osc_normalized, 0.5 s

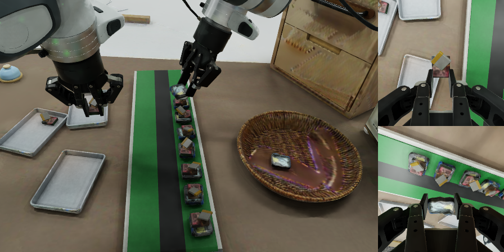R 602 -28 122, -16 39 -91, -90 -43 -3, 42. L 474 160 147, 26 4 -97, 14 -99 0, 25. Camera 6 -17 516, 75 -3 -66, -1 -100 3

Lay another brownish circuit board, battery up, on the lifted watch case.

[0.101, 0.204, -0.003, 0.004, 0.001, 0.137, 0.97, 0.234, -0.146, 0.008, 0.005, -0.006, -0.537, 1.00]
